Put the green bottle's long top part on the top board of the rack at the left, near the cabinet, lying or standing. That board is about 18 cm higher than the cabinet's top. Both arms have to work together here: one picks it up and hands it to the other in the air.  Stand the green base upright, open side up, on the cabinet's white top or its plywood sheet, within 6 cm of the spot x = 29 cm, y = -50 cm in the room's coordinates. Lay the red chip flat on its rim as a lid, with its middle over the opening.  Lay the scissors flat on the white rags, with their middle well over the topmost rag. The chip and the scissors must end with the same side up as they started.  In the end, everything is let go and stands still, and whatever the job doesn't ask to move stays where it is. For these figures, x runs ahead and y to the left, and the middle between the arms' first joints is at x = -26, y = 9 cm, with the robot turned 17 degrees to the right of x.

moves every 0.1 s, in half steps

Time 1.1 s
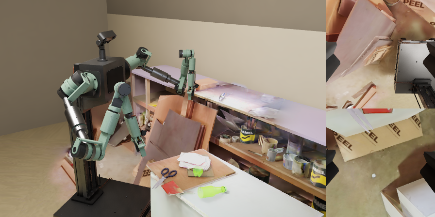C520 R475675569528595489533479408077e426657543 L552673779500600499467499406077e539650823

R507504508501494502500e505500502
R525520533503480509500e517504513
R547538557506464517500e534504522
R564554575506450521500e545502528
R571566583504444522500e552498532
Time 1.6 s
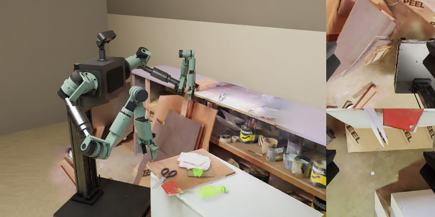C520 R485684580516599497562488422076e432657547 L552673779500600499467499406077e539650823

R568576581505446524500e555494533
R562576569501450521500e555490533
R552570553498456518500e548490531
R540558539499468513500e539490526
R523536523499482509500e523494515
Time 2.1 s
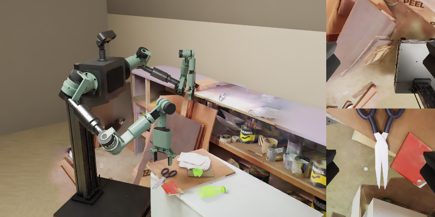C520 R499702593500600500588500452076e444654553 L552673779500600499467499406077e539650823

R509514514500492504500e512498509
R501502508
R498500507
R498500507
R498500507
R498500507
R500500504
hold
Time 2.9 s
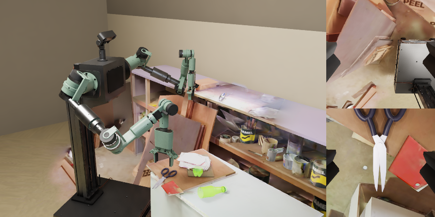C520 R500703593499600499588501453076e445654554 L552673779500600499467499406077e539650823

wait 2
R499512503502500499471
R498524501501500497471
R498528501500500500479
R498526501
R498524501500500500506e489522510
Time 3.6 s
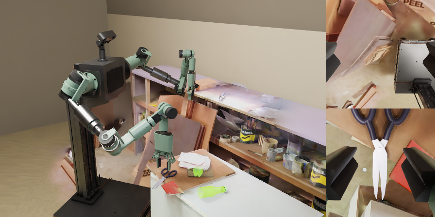C520 R500708594500600500589500454046e443656554 L552673779500600499467499406077e539650823

R498524501e490524512
R499520503
R498516501
R498516501
R498516501
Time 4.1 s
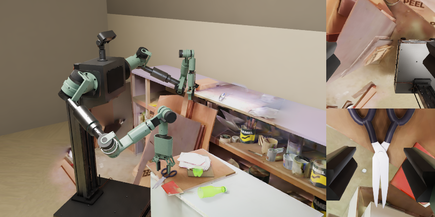C520 R500713594500600500589500454047e441660556 L552673779500600499467499406077e539650823

R500514500
R500512500
R498512501
R498510501
R500510500
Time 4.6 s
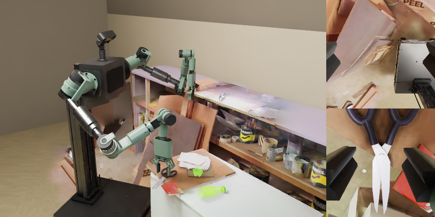C520 R500716595500600500589500454047e440661556 L552673779500600499467499406077e539650823

R500508500e495512508
R500508500e495512508
R498506501
R500506500
R500506500
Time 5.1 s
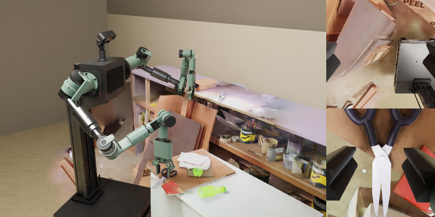C520 R499718595500600500589500454047e439663557 L552673779500600499467499406077e539650823

R500504500
R500504500
R500506500
R498506501
R498506501
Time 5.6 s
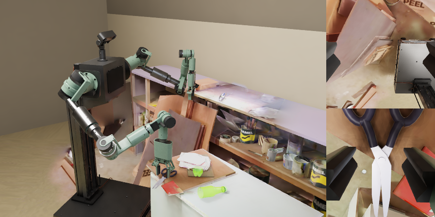C520 R499719595500600500589500454047e439663557 L552673779500600499467499406077e539650823

R500506500
R500504500
R500504500
R500506500
hold
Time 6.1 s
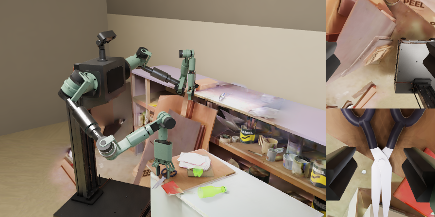C520 R499720595500600500589500454047e438664557 L552673779500600499467499406077e539650823

hold
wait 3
R499512496
R496522495
R497514497500498500460
R499504498500498500460
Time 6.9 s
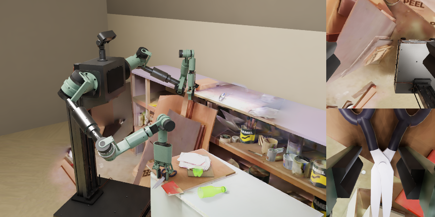C520 R499723595500600501589500455031e437665557 L552673779500600499467499406077e539650823

R500500500500500500464
R498502501500502500475
R498498501500500500475
R499498498500500500475
R500468500
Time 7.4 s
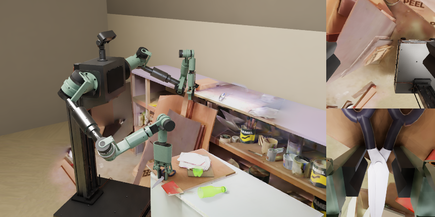C520 R498722594499600500589501455026e437664557 L552673779500600499467499406077e539650823

R500436500
R504422499
R502424499
R500456500
R502490499
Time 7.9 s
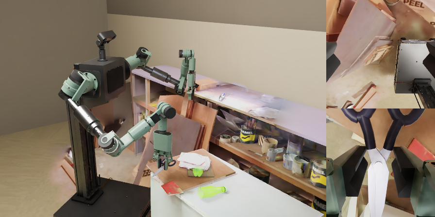C520 R499707594500600500589500455026e443659557 L552673779500600499467499406077e539650823

hold
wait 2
R509500507502502499490e505500507
R534502524503506497490e522502524
R566504546505512496490e541500547
R591506567508516497490e558498570
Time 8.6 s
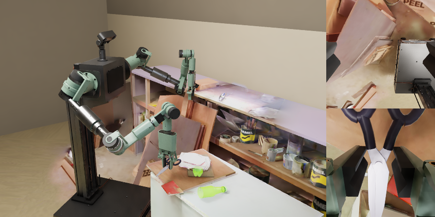C520 R505708599501600502587501450026e446659561 L552673779500600499467499406077e539650823

R603508584508518497490e567492590
R604512596506520498490e570488602
R594516606503518501490e569480613
R582518606499514503490e562474618
R564522604497512503490e552472617
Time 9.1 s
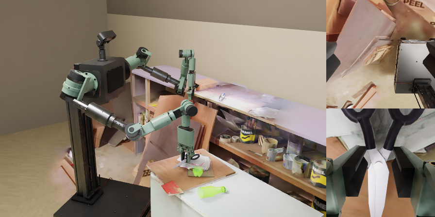C520 R533713626502600505576502435026e465655590 L552673779500600499467499406077e539650823

R545520594495508504490e539472605
R532516580492506503490e530472593
R519514557492504503490e519478568
R511508534e511484543
R503504514e504496516
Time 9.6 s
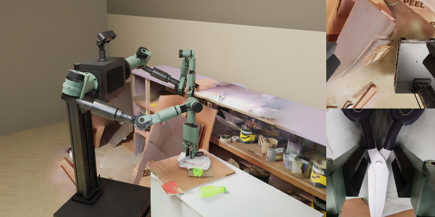C520 R539717642499600500573501432026e471650609 L552673779500600499467499406077e539650823

hold
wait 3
R500500500
R500504500
R500504500
R498504501
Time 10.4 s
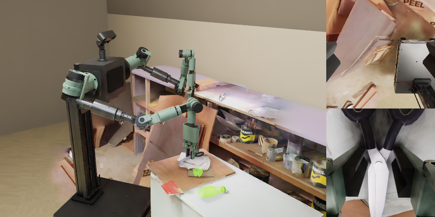C520 R540717642500600500573501432026e471650610 L552673779500600499467499406077e539650823

R500506500e495508515
R500506500e495508517
R498506501
R499506498
R500504500
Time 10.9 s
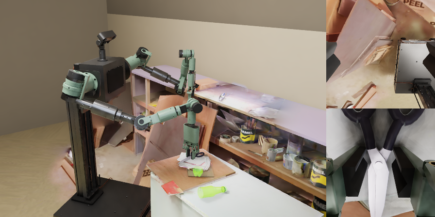C520 R540718641500600500573500432026e471651611 L552673779500600499467499406077e539650823

R498506501
R500506500
R500506500e495506515
R500500500
R500500500
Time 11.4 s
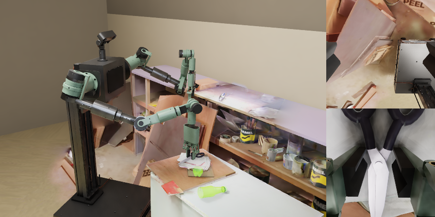C520 R540718641500600500573500432026e470651613 L552673779500600499467499406077e539650823

hold
hold
R499500498500500500515
R500500500500500500515
R500502500500500500514
R500500500500500500506
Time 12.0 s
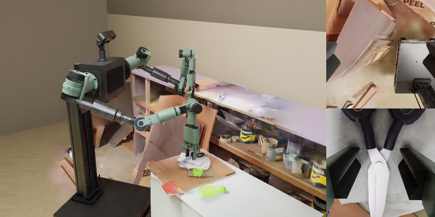C520 R540719641500600500573500432039e470651613 L552673779500600499467499406077e539650823

hold
hold
hold
R500470500500500500536
R500440500500500500536
R500462500500500500526
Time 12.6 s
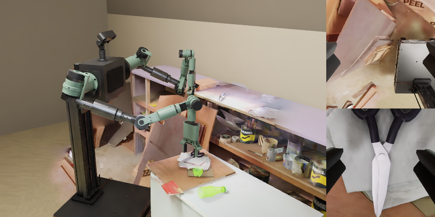C520 R540713641500600500574500432071e471650613 L552673779500600499467499406077e539650823

R502490499500500500508
hold
hold
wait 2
R502500499502500499500e497504497
R507500495509500497500e493512488
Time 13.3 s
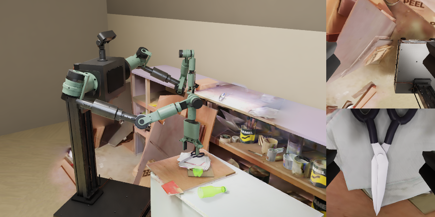C520 R540711641500600502573501432075e471650612 L552673779500600499467499406077e539650823

R515500484519502493500e487520475
R524500468526506490500e480528463
R532498448529510487500e475532454
R537494422530514483500e467536446
R541490391528518479500e461540440
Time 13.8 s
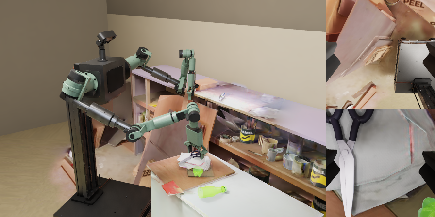C520 R549710628514595526569509428075e464657601 L552673779500600499467499406077e539650823

R537490358527524475500e455542436
R528488334520526473500e449540436
R516490311513528472500e449536436
R502490308507530474500e448532440
R489488312502530478500e452524445
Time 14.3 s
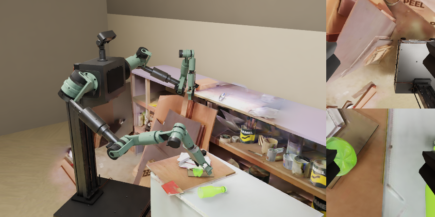C520 R554706582544584532552505415075e452666585 L552673779500600499467499406077e539650823

R478492336500524483500e458518456
R476494370500518487500e469512467
R484496423499512492500e480508480
R493498470499506496500e491504493
R498500494
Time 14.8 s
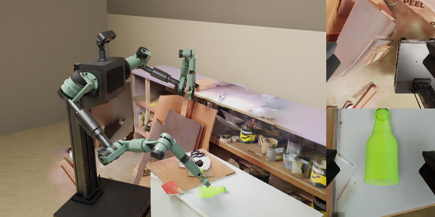C520 R550705559555580525542500409075e446669579 L552673779500600499467499406077e539650823

hold
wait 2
R510536498e497504503
R524602502501500497500e487516511
R520616508e484520514
R505564507e492510507
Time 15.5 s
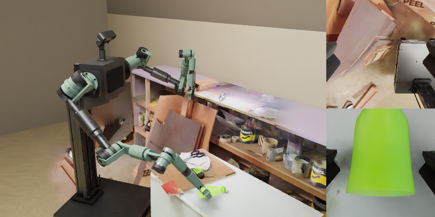C520 R553723560555580526542500409075e443672581 L552673779500600499467499406077e539650823

R501514502
hold
hold
hold
R500500500500500500468
R500500500500500500467
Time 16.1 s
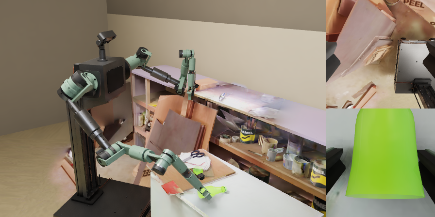C520 R553724561555579526542500409059e443672581 L552673779500600499467499406077e539650823

R500500500500500500476
R499500498500500500493
R500500500500500500492
R500500500500500500492
R500480500
R500460500
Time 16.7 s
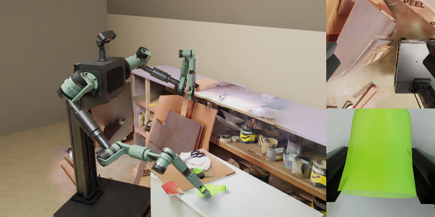C520 R553721560555579526542500409051e444672581 L552673779500600499467499406077e539650823

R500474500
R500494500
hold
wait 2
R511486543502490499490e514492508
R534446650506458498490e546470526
